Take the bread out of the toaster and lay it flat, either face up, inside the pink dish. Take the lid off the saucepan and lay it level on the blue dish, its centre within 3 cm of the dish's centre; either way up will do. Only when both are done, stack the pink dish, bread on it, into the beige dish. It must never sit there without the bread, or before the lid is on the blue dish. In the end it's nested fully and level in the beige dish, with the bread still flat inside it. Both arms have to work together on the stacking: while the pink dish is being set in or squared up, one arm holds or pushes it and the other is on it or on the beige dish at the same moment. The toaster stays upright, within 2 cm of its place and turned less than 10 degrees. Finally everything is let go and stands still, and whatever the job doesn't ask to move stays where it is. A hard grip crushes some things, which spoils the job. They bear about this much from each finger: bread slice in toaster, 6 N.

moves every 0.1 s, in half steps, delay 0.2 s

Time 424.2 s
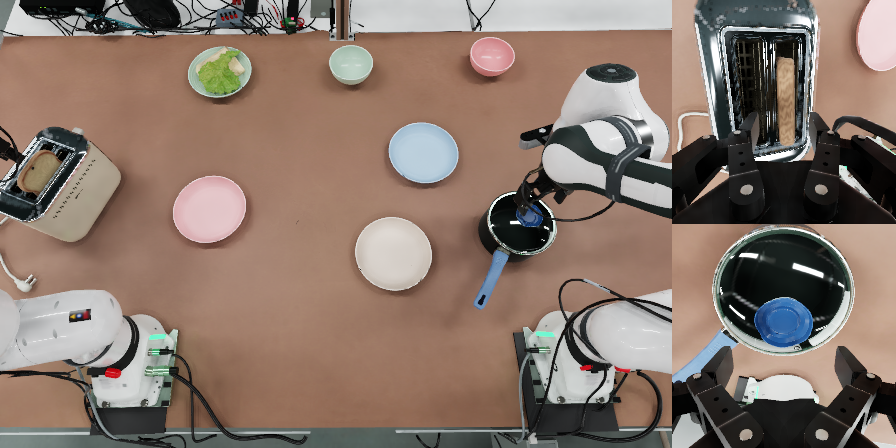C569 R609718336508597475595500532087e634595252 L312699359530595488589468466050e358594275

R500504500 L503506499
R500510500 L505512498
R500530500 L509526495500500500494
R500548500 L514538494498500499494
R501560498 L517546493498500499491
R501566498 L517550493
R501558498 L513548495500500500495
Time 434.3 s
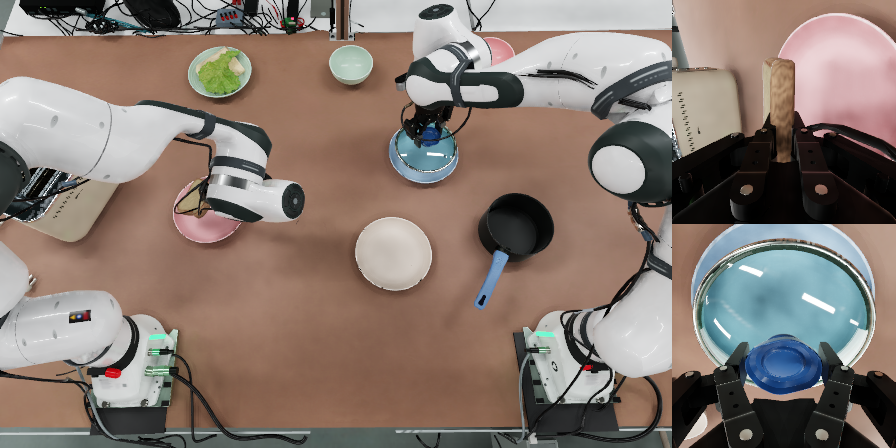C569 R554740396514597478586500552062e606621322 L408736351429564529559577476014e380605305

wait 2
R500504500 L498508499
R500512500 L498516499
R499532502 L499536497
R498550504 L502554496
R497560505 L503560495
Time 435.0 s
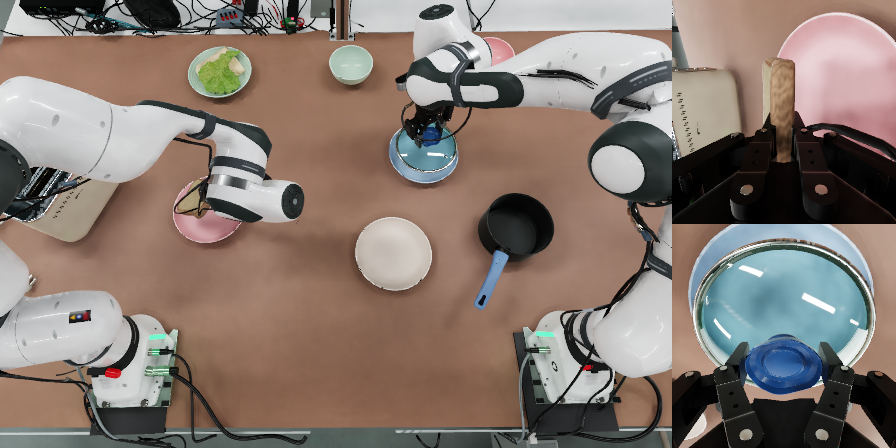C569 R555741396514596478586499551062e606622322 L408737351429564529559577476014e380605306

R496560507 L504562496
R495548506 L508548497
R495536506 L510534503
R495520506 L511518505
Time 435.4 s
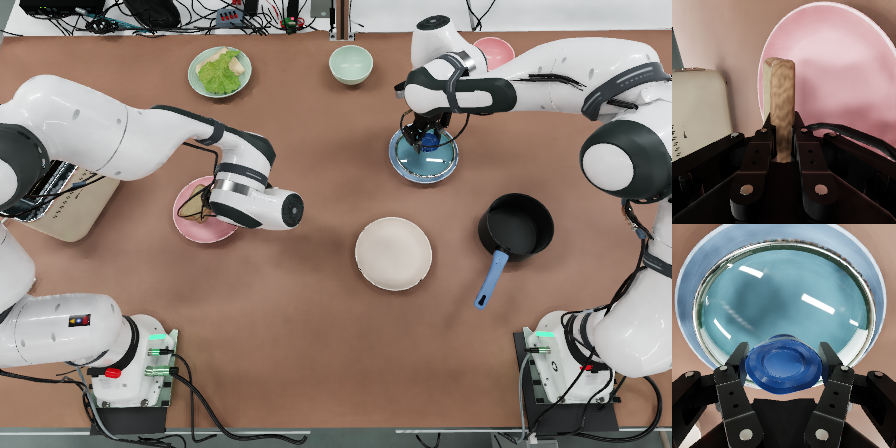C569 R555748396514596477586500552062e605624324 L407745350429564529559577476014e381610312

R494512508 L510508507
R496508507 L508500506
R496508507 L508496506
R496508507 L508496506
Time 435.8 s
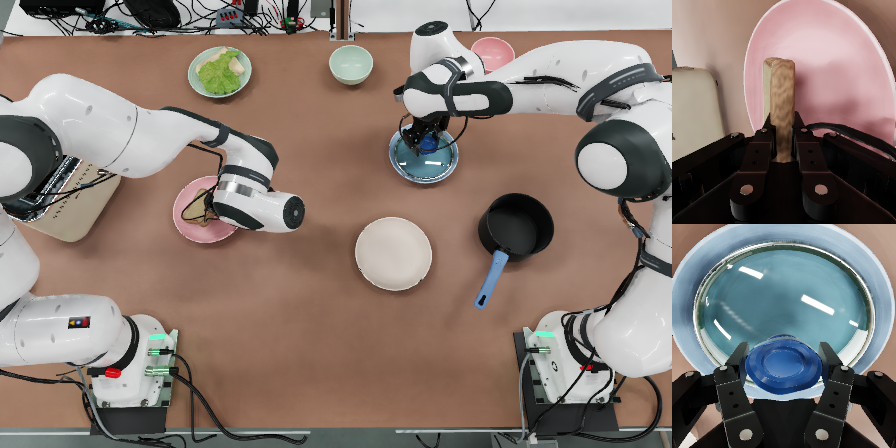C569 R555751396514596477586500552062e605626325 L407749350429564528559577475014e381613316

R496508507 L506496505
R496508507 L506496505
R497506505 L504496504
R498504504 L503496504
R499504502
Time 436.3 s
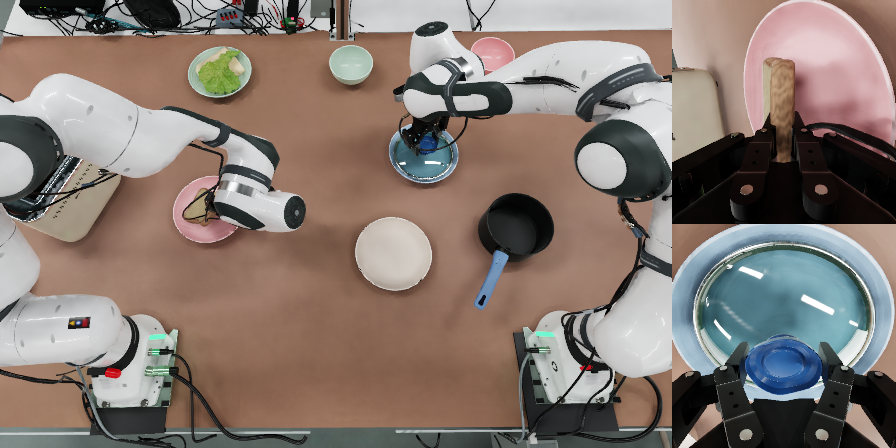C569 R555751396514596477586500551062e605626325 L408749350429564529559577475014e381613316

R499504502502500501526 L500500500500500500535
R499504502500500500526 L498500499500500500535
R499504502499498502526 L498500499500500500533
R501504498499498502516 L501500498500500500520
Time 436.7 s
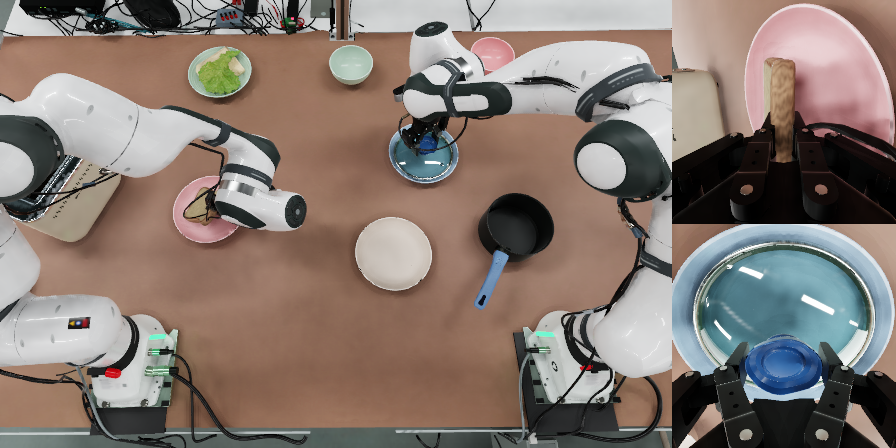C569 R555751396514596478586500551067e605626325 L408749351429564529559577476023e382613316

R502502496 L501500498500500500506
R501500494
R503498495
R503498495
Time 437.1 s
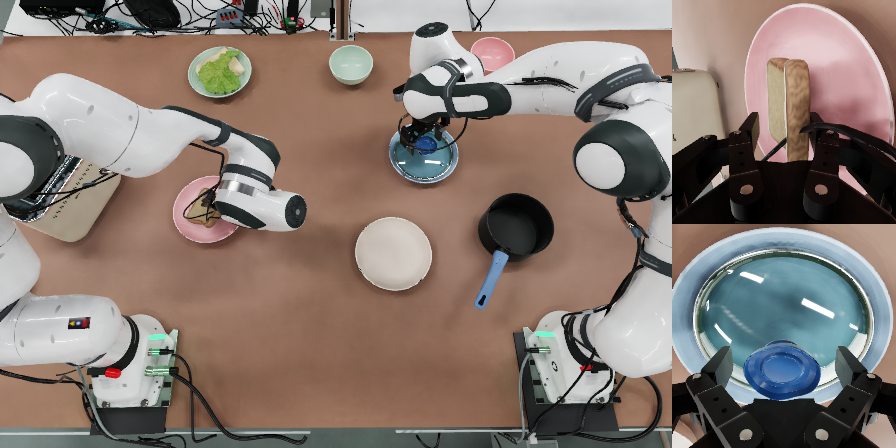C569 R554752397513597478586500551088e604626325 L408749351429564529559577476049e382613316

R503498495
R501498494
R501498494
R501498494
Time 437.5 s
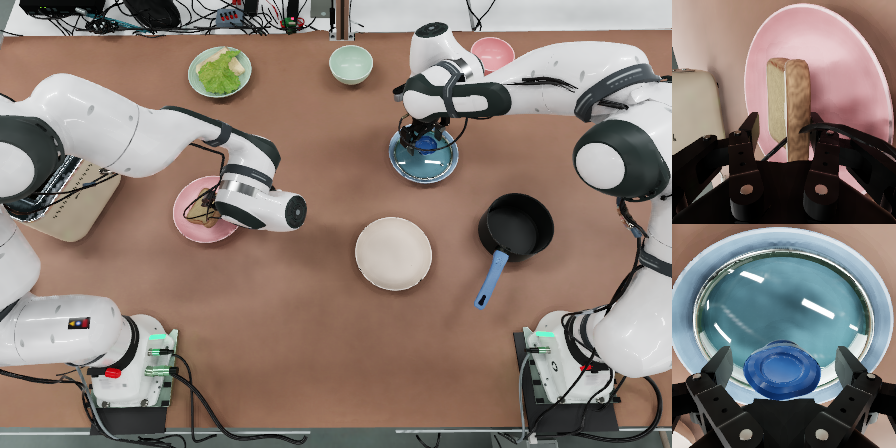C569 R554752397513597478585500552088e604626325 L408749351429564529559577476049e382613316

R503498495
R502498496
R500492496 L501498498
R502486496 L504498497
R499464497 L514494494
R499440497 L526492488
R498414495 L534480486498498495500
R496396489 L538472481495498491500
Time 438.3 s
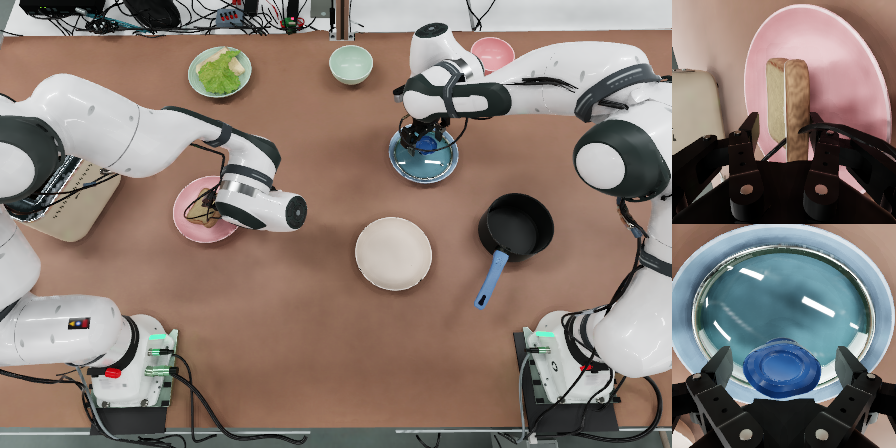C569 R555752396514597478585500552088e605626325 L409749351429564529559577476049e382613316

R492404462504504504490 L528454485491498482500
R488422434508506506490 L515436492486498473500
R493450434506508505491 L497440501487500476500
R493472419510510507486 L472442511489502477500
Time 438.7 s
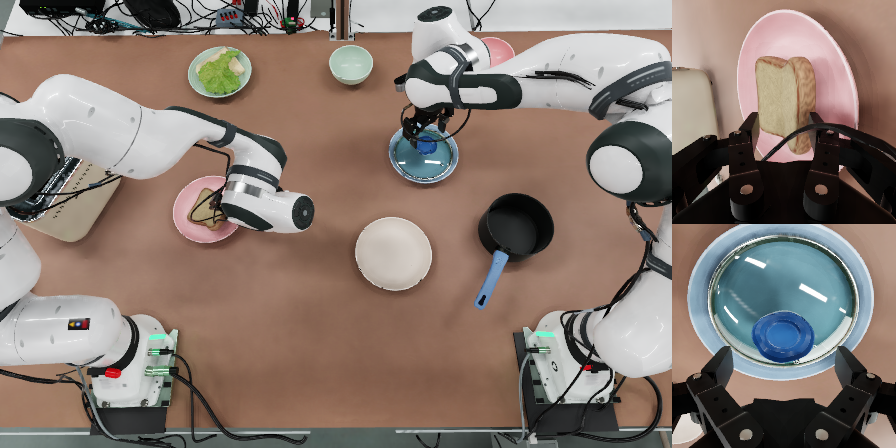C569 R554740396514597479585499553083e606621321 L415747348432568527564573475049e382611314

R493486410513512506486 L457454510491504478500
R490494399514512507486 L455462505490506475500
R493492414513512506500 L458468504494506481500
R492488411514512507486 L448474510496506485500
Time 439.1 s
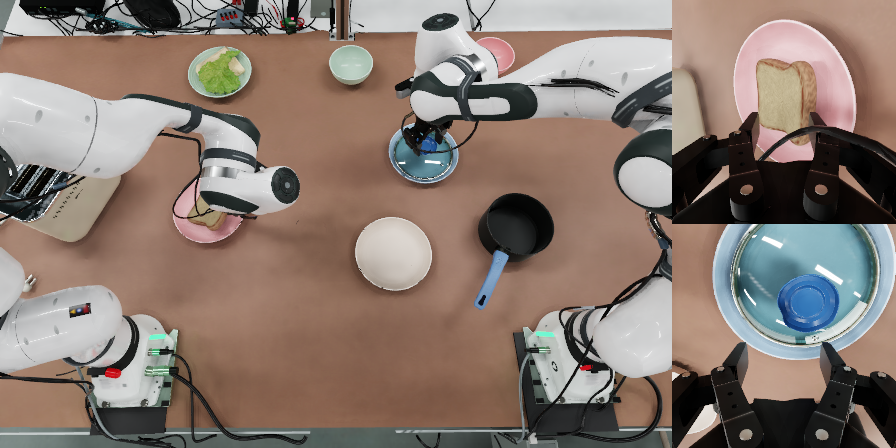C569 R553737386512598483586499552064e608613313 L417741349443580520575560472049e376603302

R493486410514512507486 L442482514496506485500
R491488402515514510486 L439486519495508482500e613480308
R492488416513512509500 L436484531504508491500
R494486412514512507485 L435482537507508490500
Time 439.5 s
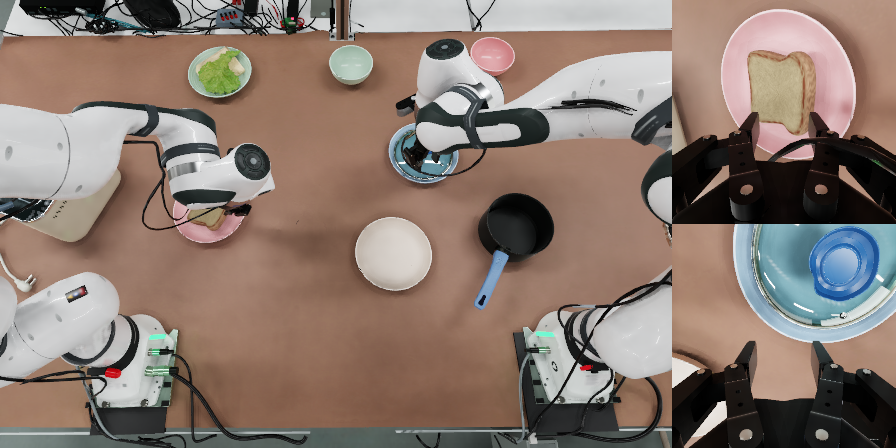C569 R551738374509599487587498549050e610607305 L414739347457589512583545468049e379596284

R493486410516512508485 L447486530504506484500
R489486401516514508486 L454492524496506476500
R492486418514512507500 L462496519497504479500
R492484416513512509486 L460496518495504478494
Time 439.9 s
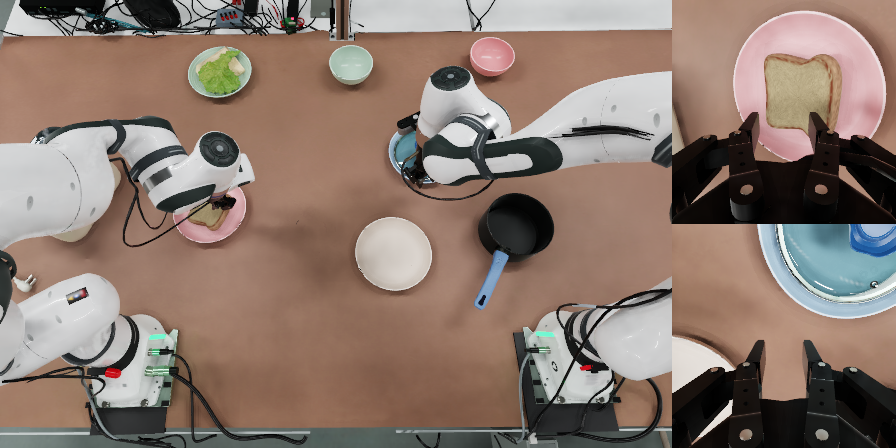C569 R550738362506600493588498547035e612602297 L407738351464593512586538466049e387594270

R493484414515512510486 L461496516495504478494
R491484406517512511486 L458494517493506474495
R494484421514512507500 L463494515497506479500
R494482417516512508487 L463494515497506479500
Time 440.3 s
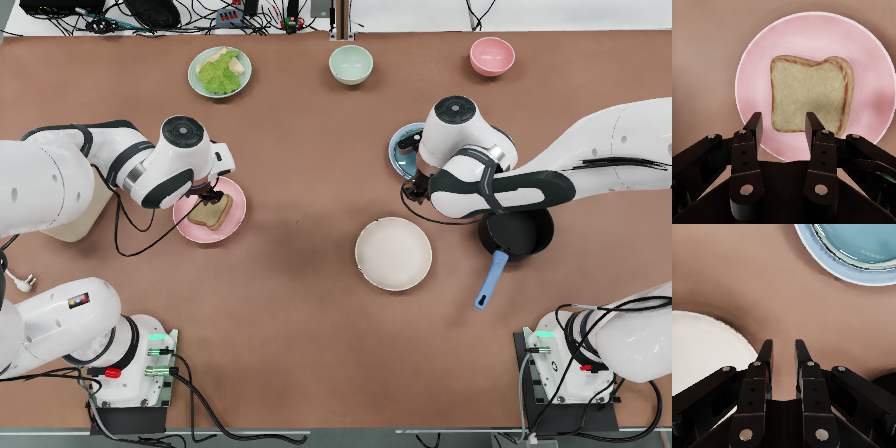C569 R548739350504600498590498545021e614599288 L402739353476597507591525465043e385594269

R492482416516512508487 L464494514496504476500
R492484409517512511488 L462496514494504472500
R494484426516510508500 L467496513497504479500
R497482425518510509494 L466498514495504478500
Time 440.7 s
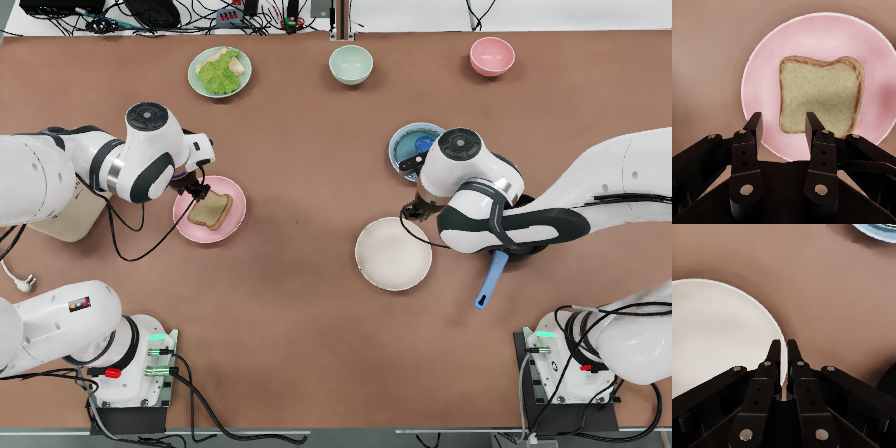C569 R546740338501600503591498541007e616596281 L397739355488599502593512465043e382593270

R496482422518510509494 L469502514495504475500
R495482415520510510494 L467504513492506471500
R496482431519508507500 L472504511492504476500
R497482429519508507500 L475504514491504473495
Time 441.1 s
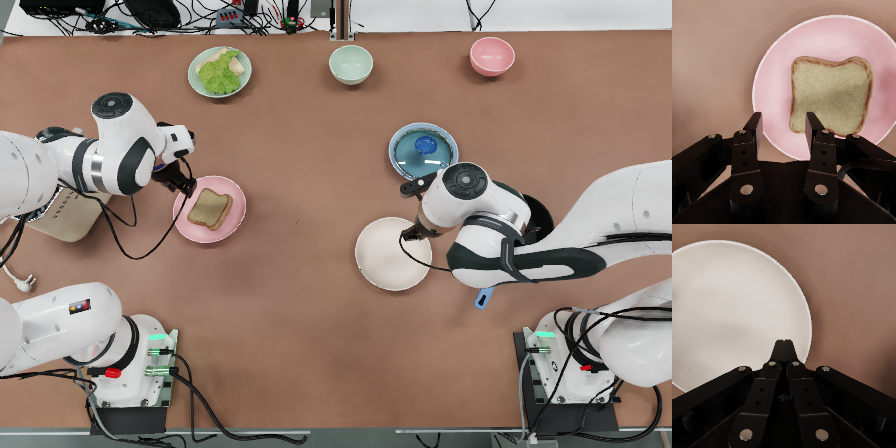C569 R544740326498600508592498538001e618595273 L392738357500600499593500464043e379593270

R495482428520510510500 L477504520490504471495
R493484419522510511499 L472502524489504468495
R496482436518508509499 L477504524493504474500
R497484434518508509499 L471504526492504471500
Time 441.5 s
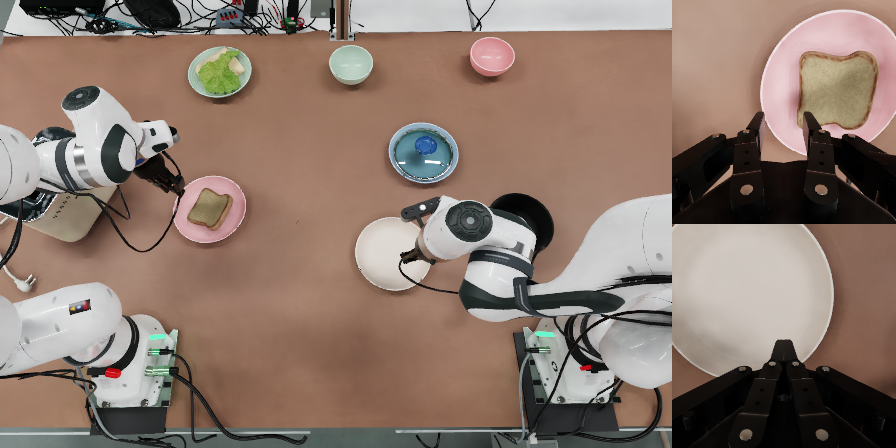C569 R543741313497599514593498536001e620594266 L387738358511599494593487464038e376593273

R493484432520508510499 L470506525491502469500
R489486423522510511499 L463504526490502466500
R491498424522508511499 L462510528490502466500
R493506438519508512499 L469516527493502470500
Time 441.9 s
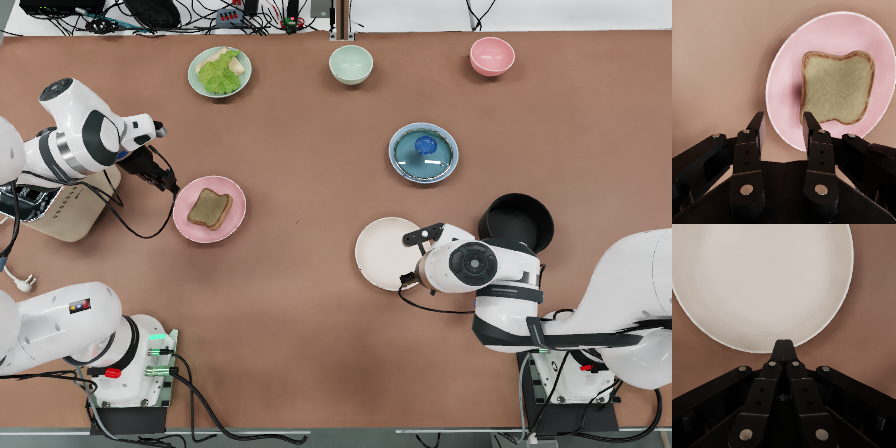C569 R542741301495598519594498533001e621594260 L384738359524596489590474465038e372594279

R495510460515506510499 L479520525494502472500
R496508480512506508499 L488518521497502479500
R494510495510506507499 L495520515499502484500
R490512497507504508499 L498518513502502487500
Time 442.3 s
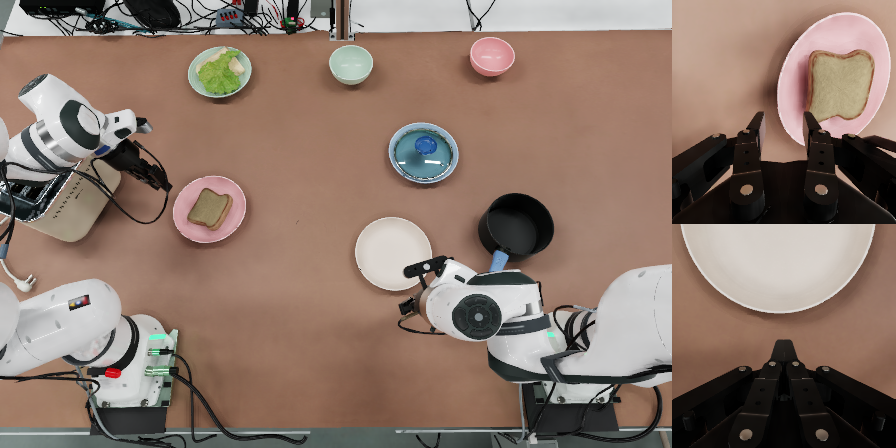C569 R541744289494596526595498531001e621595255 L379740361535592483586461467038e367595286

R490514497505504507499 L502516510503502490500
R490516493501504507499 L500514509503502490500
R487518489499504506499 L497514510504500493500
R487518485496504507499 L496514512504500493500
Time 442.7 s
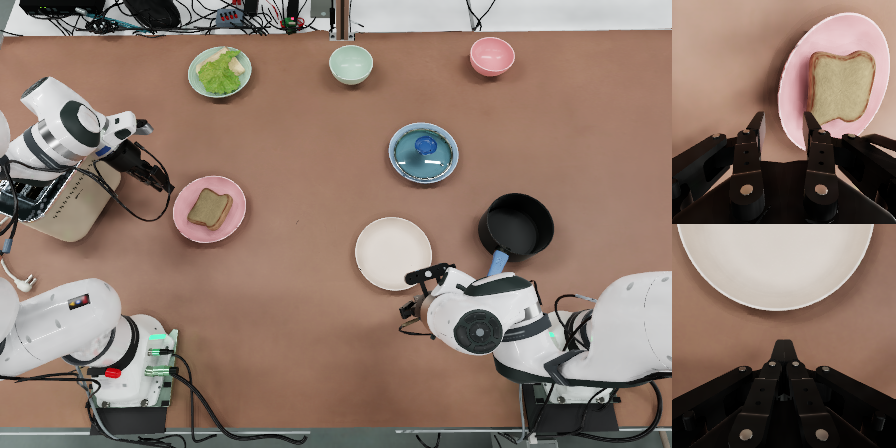C569 R541746289493595530595497530001e618596253 L380743361539590481584457468038e364597290

R484518483495504506499 L498516513505500494500
R482516482493504505499e475498555 L498516513505500494500
R479510483493502505499e481498553 L497514514507500495500
R479506483493504505499 L496510513507502495500
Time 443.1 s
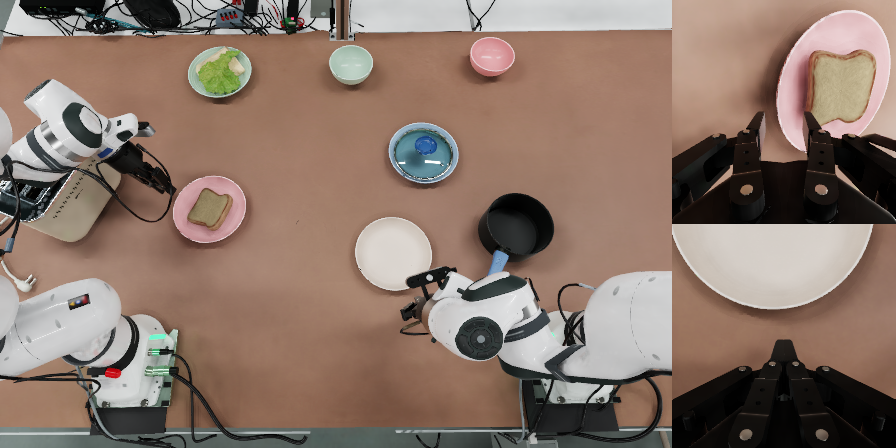C569 R542749288493594533595497530001e616596254 L380745360540589480584455468038e363598292

R479502483491504505499 L495506515507502495500
R482500487494504504499 L495504515506500496500
R483498489496504504499 L495502515506500496500
R484498492496504504499 L495502515506500496500
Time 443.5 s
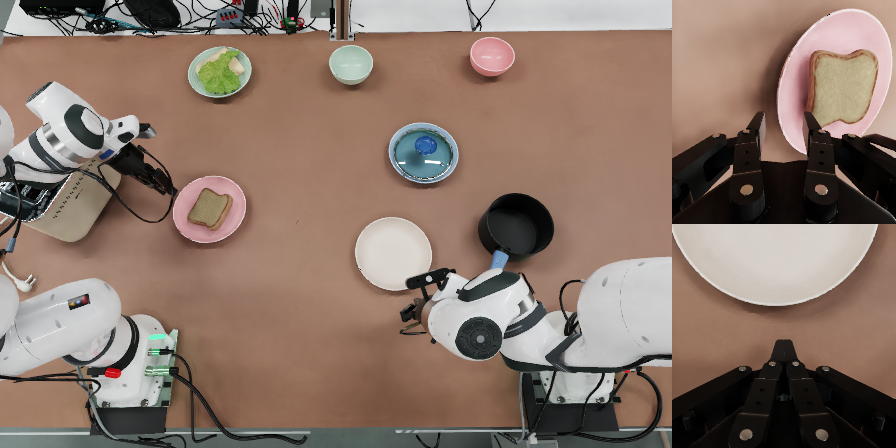C569 R542750288492595531595498530001e614596258 L381746360541589480583455468038e363598293

R486498493 L494504513506500496500
R489500495 L496504509
R496500496 L498502504
hold
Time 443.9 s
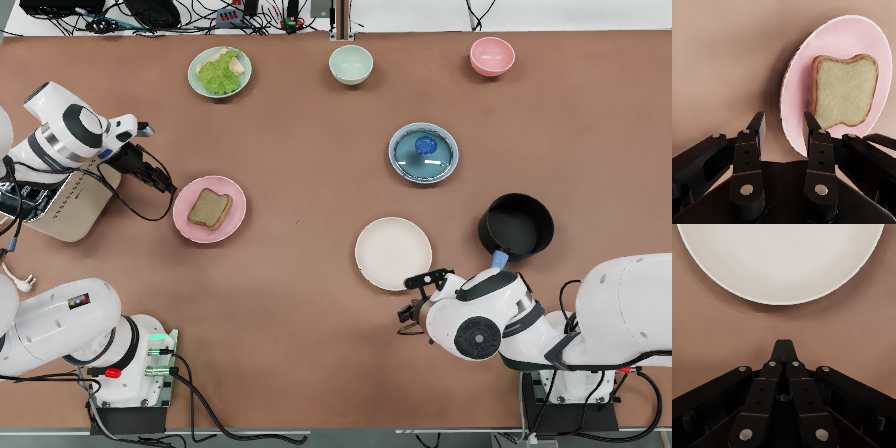C569 R540750287491595530596500529001e614596259 L380746362542589482583455467038e362598293

hold
hold
hold
hold
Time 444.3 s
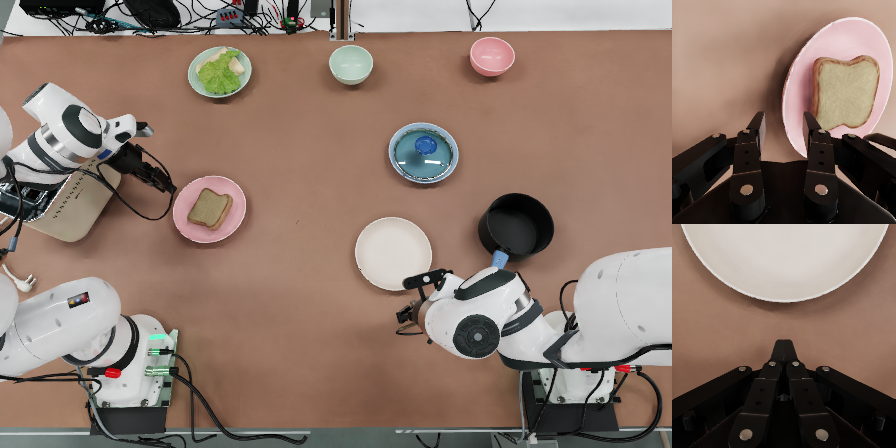C569 R540750286491595529596500529001e614596261 L380746362542589483583454467038e362598294

hold
L501504498
L505510498
L512526495
L520540492
L522548486
L523548485
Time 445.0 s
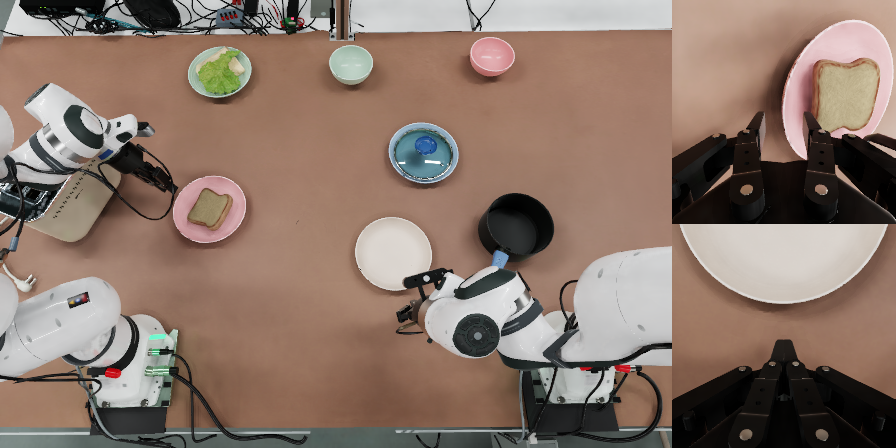C569 R540750286491595529596500528001e614596261 L381747363542589484583455467038e362599294

L519540485
L515530487
L510520489
L507514490
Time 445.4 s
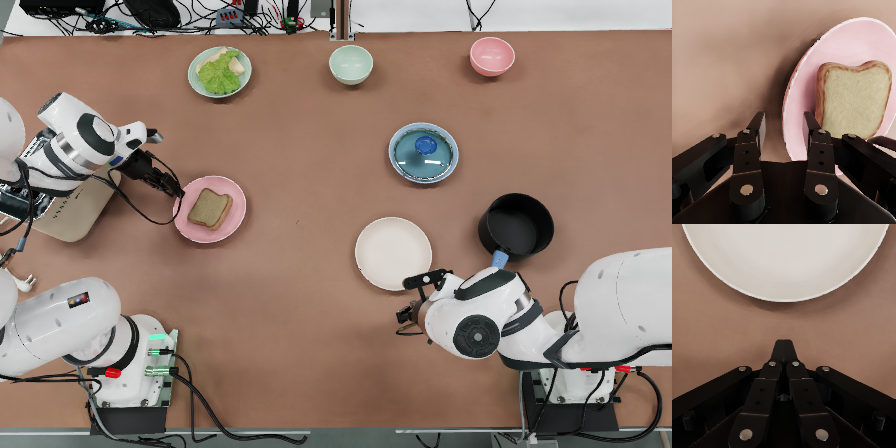C569 R539750286491595529596501529001e614596261 L383753362543589483583454467038e360601299

L506508492
L504506491
L504504491
L504504491
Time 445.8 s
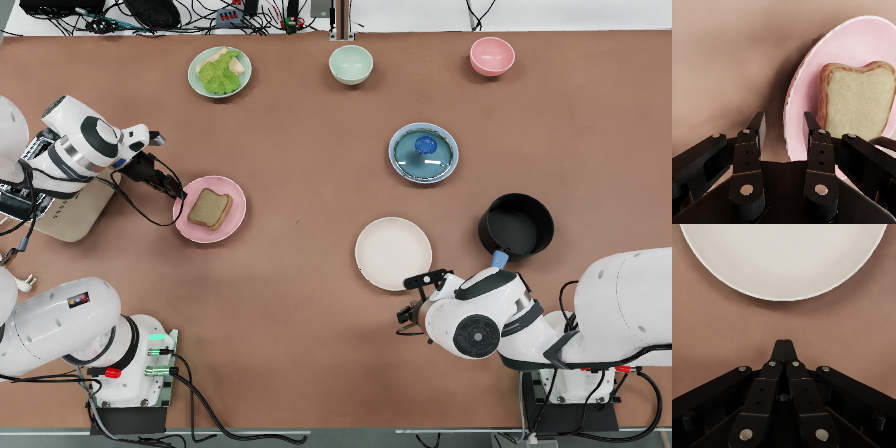C569 R540750286491595528596500528001e614596261 L384755362543589483583454468038e359602300

L504504491499502502461
L504504491499502502461
L504502493499502502463
L500502496499500502481
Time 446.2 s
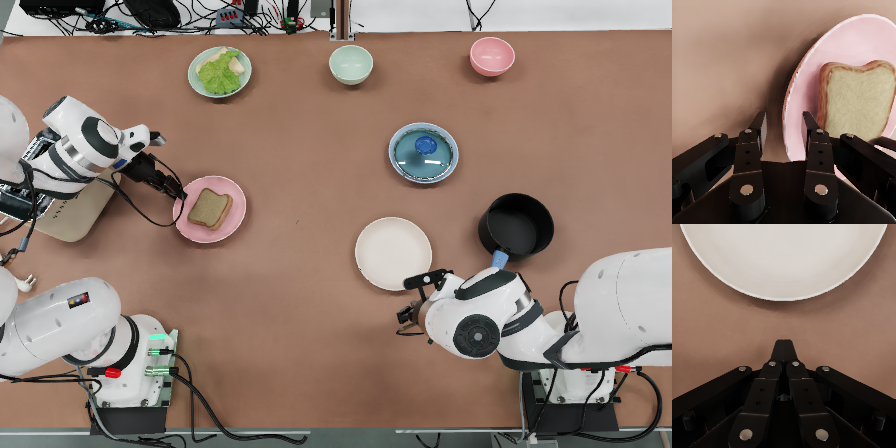C569 R540750286491595528596500529001e614596261 L384755361543589483582454467027e359602300

L496500498500500500493
L496498500500500500493
L496498500500500500493
L496498500
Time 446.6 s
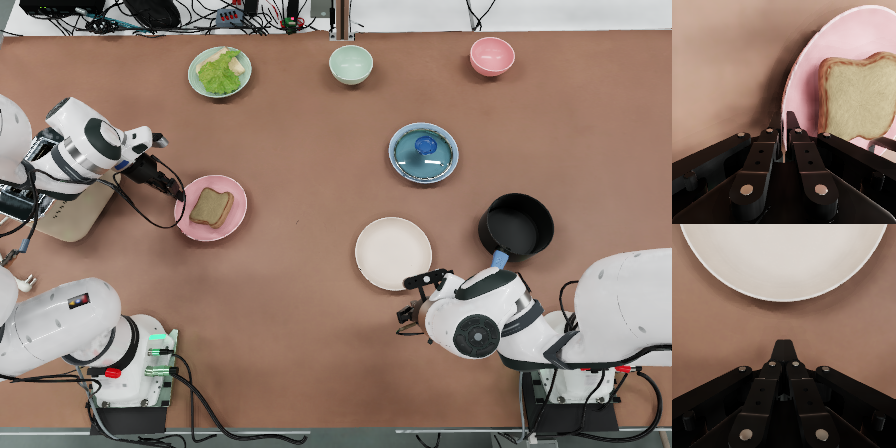C569 R540750286491595529596500529001e614596260 L385756361542589483582454466006e360602300

L496498500
L496498500
L496498500
L496498500
